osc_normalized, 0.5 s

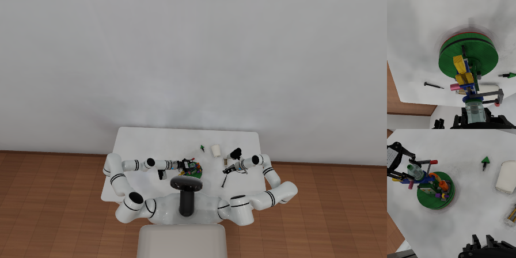R 301 -249 151, 10 44 -89, 68 -68 -26, 19. L 326 -19 169, 22 -76 -61, 96 27 0, 34. Camera -149 -22 1473, 50 0 -86, 1 -100 1

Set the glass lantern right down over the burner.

[0.000, 0.000, 0.000, 0.000, 0.000, 0.000, 0.36, 0.005, -0.001, -0.008, 0.001, -0.005, 0.000, 0.29]
